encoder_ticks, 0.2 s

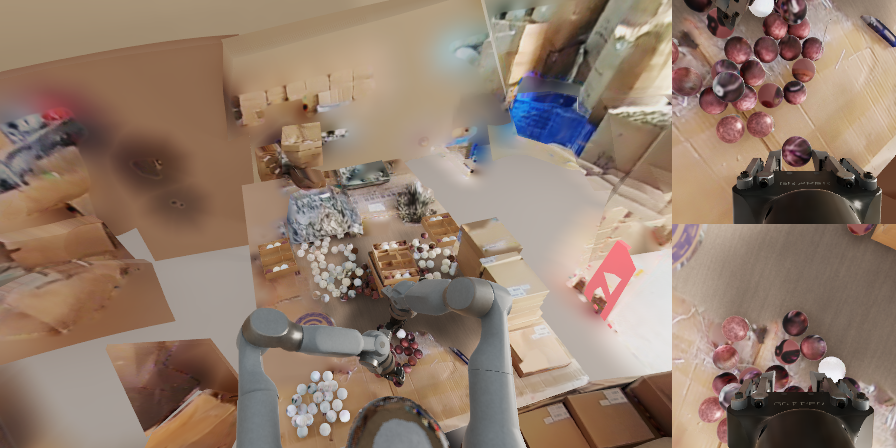R joints -140 -79 52 76 134 -38 -6, 525 -173 68, 0 6 -100, 52 -85 -5, 42. L joints 160 80 -90 -93 -157 20 -35, 346 -158 80, -4 -36 -93, -42 -84 34, 36. Camera -51 68 1310, 70 -4 -71, -8 -100 -2
455,1154,2635,2910,3572,1617,1975,42,3868,2962,1019,995,261,2279,1648,36

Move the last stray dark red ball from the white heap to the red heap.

457,1144,2612,2892,3573,1616,1958,42,3883,2972,1007,1009,239,2250,1637,25
